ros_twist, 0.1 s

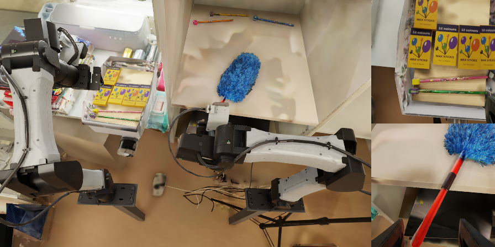R 177 -52 246, 85 -2 -53, -2 -100 1, 52. L 274 348 307, 50 -2 -87, -2 -100 1, 98. Camera -161 29 825, 50 0 -87, 3 -100 2

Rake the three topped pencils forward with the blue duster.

right_twist: {linear: {x: 0.010, y: -0.005, z: -0.011}, angular: {x: -0.02, y: 0.02, z: 0.00}}
right_gripper: {position: 0.051}
left_twist: {linear: {x: 0.000, y: 0.000, z: 0.000}, angular: {x: 0.00, y: 0.00, z: 0.00}}
left_gripper: {position: 0.098}
